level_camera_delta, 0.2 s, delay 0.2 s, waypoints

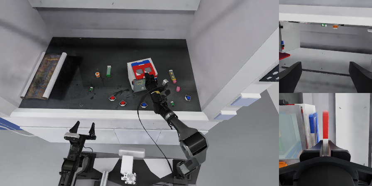R 49 728 554, -31 1 95, 3 -100 1, 9. L -303 850 291, 13 8 99, -99 7 13, 86. Camera 940, 1 86 51, 100 -1 0

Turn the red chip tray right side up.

R499499502504501498491
